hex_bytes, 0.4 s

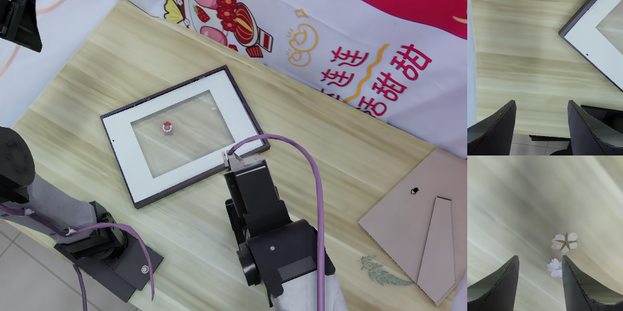R 45 607 51, -6 95 31, 96 -3 28, 35. L -325 429 336, 15 93 33, 92 -1 -40, 42. Camera 699, 0 95 31, 100 0 0

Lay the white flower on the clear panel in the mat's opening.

5FD8DC7737FD79D7FA992800800800800800800830
